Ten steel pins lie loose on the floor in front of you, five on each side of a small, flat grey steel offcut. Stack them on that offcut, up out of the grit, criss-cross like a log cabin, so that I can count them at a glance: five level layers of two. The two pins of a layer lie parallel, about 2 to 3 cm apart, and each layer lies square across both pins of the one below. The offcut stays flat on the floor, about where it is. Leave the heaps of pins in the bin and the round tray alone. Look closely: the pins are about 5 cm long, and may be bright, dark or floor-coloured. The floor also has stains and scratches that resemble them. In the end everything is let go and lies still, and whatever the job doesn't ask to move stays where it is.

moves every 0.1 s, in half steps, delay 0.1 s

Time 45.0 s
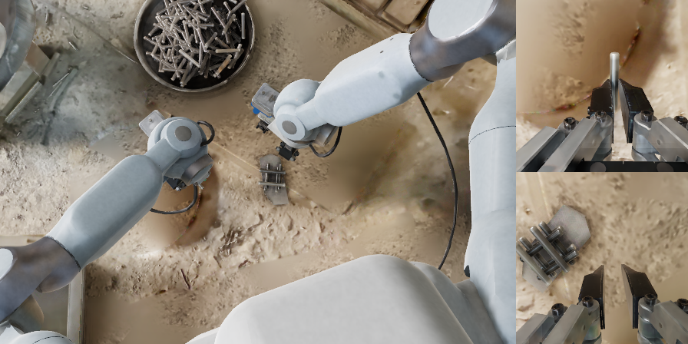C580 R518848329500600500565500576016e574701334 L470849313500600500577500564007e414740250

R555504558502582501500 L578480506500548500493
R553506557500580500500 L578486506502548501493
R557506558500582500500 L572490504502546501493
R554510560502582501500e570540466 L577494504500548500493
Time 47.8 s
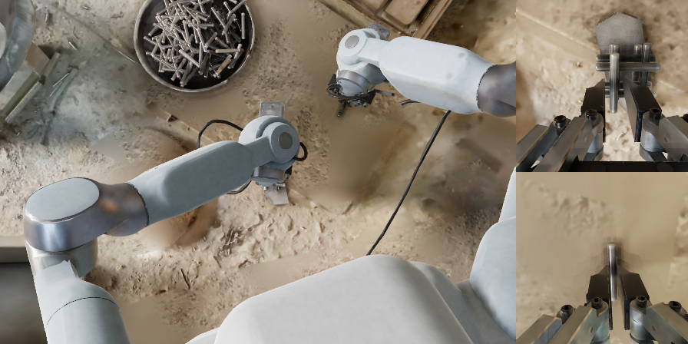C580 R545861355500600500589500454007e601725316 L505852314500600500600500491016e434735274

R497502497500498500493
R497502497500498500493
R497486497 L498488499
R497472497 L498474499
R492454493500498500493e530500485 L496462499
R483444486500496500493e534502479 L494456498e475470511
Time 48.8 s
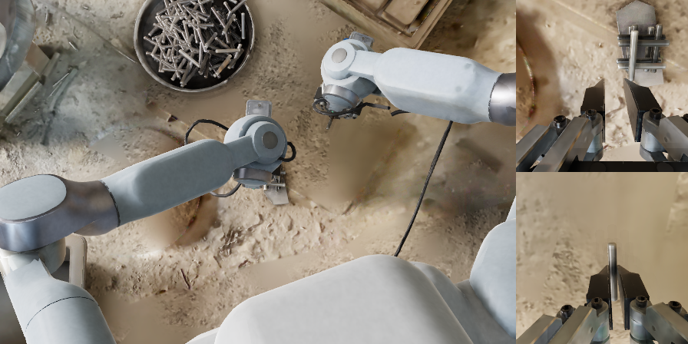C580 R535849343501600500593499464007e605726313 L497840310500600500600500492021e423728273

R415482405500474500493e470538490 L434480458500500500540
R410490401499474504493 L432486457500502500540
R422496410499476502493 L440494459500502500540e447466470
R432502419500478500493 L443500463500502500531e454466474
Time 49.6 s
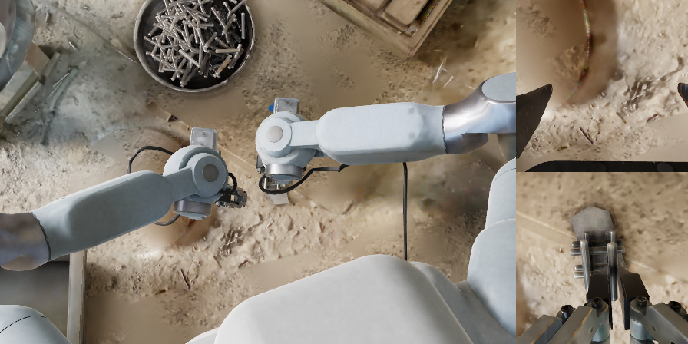C580 R509847314500600500600500492007e593735312 L476837299500600500600500492100e405719263

Le500492506
R503498505
R503500505
R503500505
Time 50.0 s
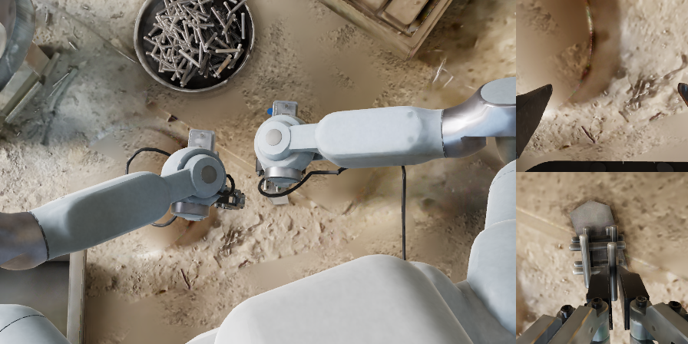C580 R509847314500600499600500492007e592736311 L476838298500600500600500492100e405718263

R501500504
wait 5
R499508502
R501518504
R499520502
R499518497
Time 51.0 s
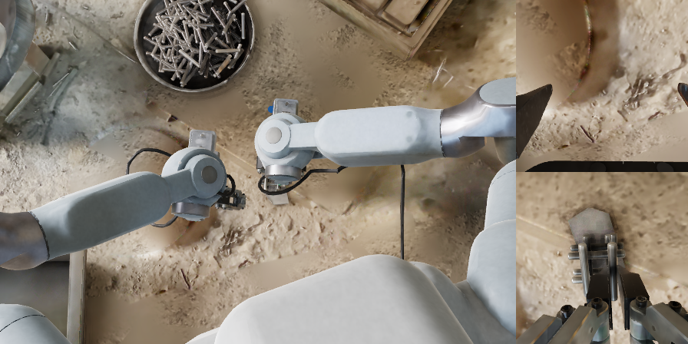C580 R510850315500600500600500491007e592737311 L476838298500600499600500492100e405718263

R499512496
R500508494
R500504494500498500514
R498502493500498500509
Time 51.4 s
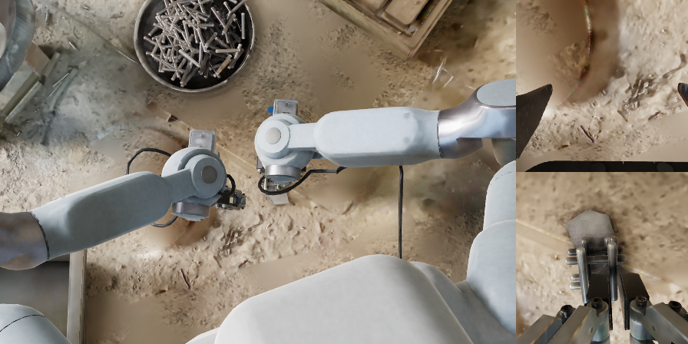C580 R510851315501600500600500492008e591737311 L476838298500600499600500492100e405718263

R497502495500500500507
R497502495
R499502496
hold
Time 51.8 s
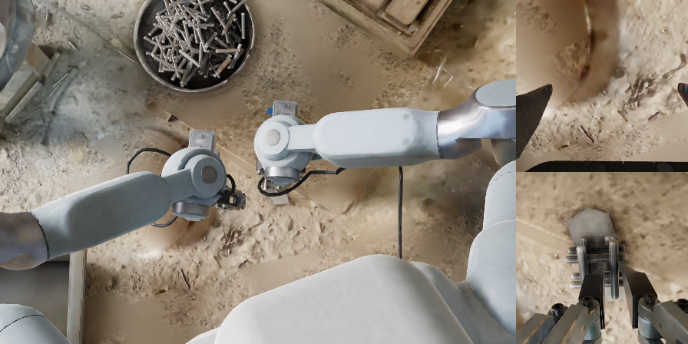C580 R510851315501600500600500492016e591737311 L476838298500600499600500492100e405718263

R498486499
R500474500
R507458504
R515446513
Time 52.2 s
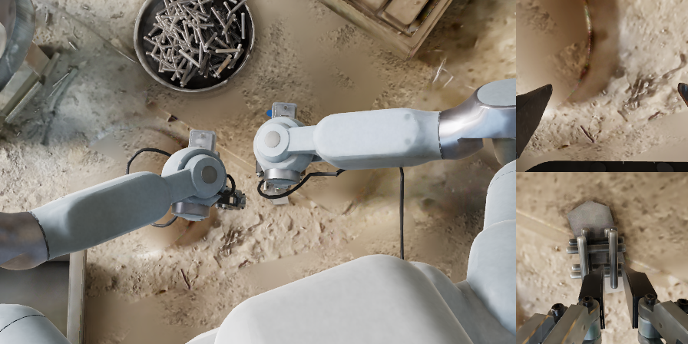C580 R510848313501600500600499492016e594735311 L476838298500600499600500492100e405718263

R542440520
R567440526
R591456531500500500540
R593468530500500500540
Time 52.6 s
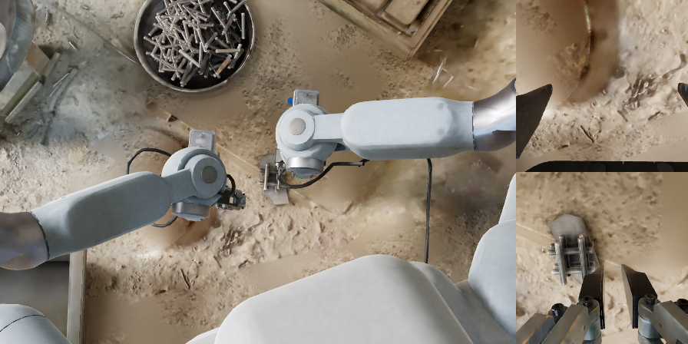C580 R520838317501600500600499492020e603729311 L476838298500600499600500492100e405718263

R589484529502502501540
R582494527502500501540e567468469
R559504519500500500540e544484474
R542512512500502500532
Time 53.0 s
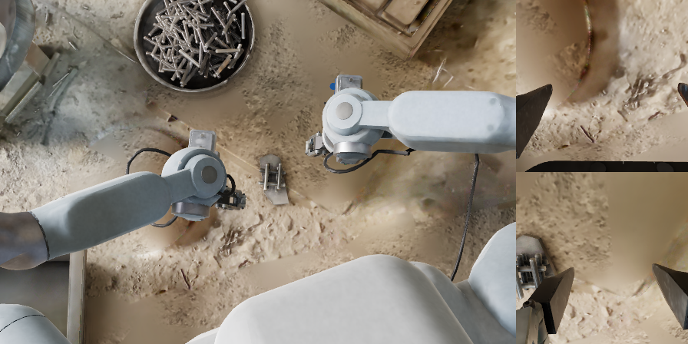C580 R537836322501600500600500492076e616722308 L476838298500600499600500492100e405718263

R519508506500502500517
R513502504500502500506
R503500503
R503500503
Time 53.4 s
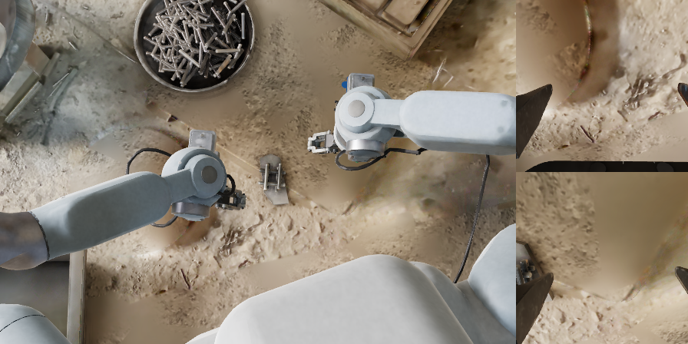C580 R540837322500600500600500492100e619721306 L476838298500600499600500492100e405718263

hold
hold
hold
hold
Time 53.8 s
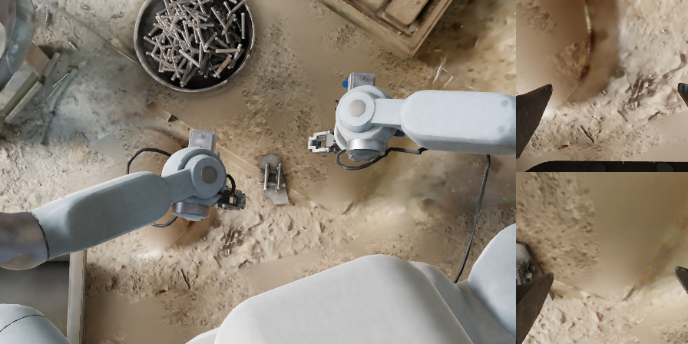C580 R540837323500600500600500492100e619720306 L476838298500600499600500492100e405718263

hold
hold
hold
hold
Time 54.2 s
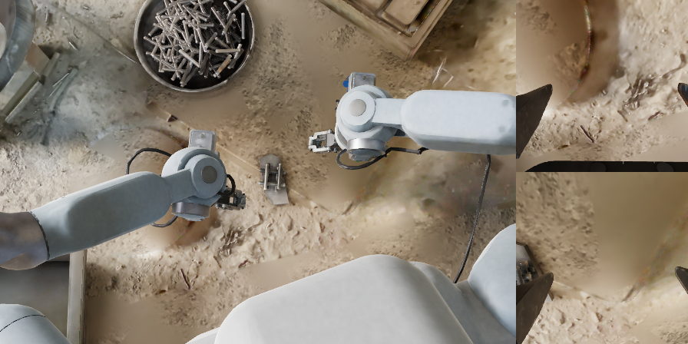C580 R541837323500600500600500492100e620720306 L476838298500600499600500492100e405718263

hold
hold
hold
hold
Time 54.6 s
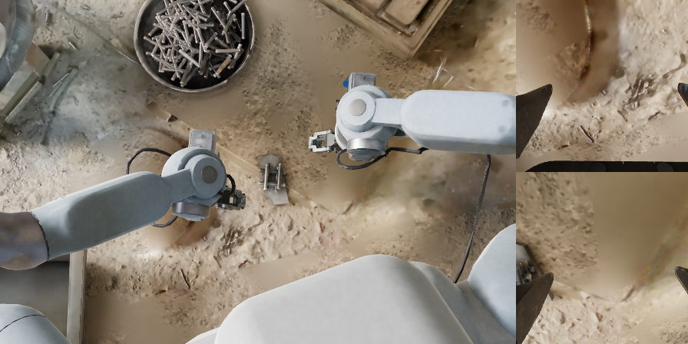C580 R541837323500600500600500491100e620720306 L476838298500600499600500492100e405718263

done
